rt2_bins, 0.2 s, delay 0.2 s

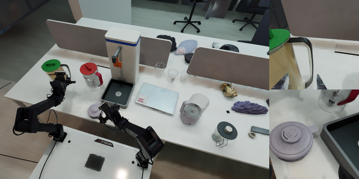R 228 35 129, 49 72 -49, 86 -50 13, 87. L 377 414 225, 90 43 -10, 41 -90 -14, 36. Camera -210 -290 1056, 58 15 -80, 27 -96 1

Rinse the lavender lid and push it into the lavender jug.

0 126 136 127 133 132 131 1 128 128 128 128 128 128 150
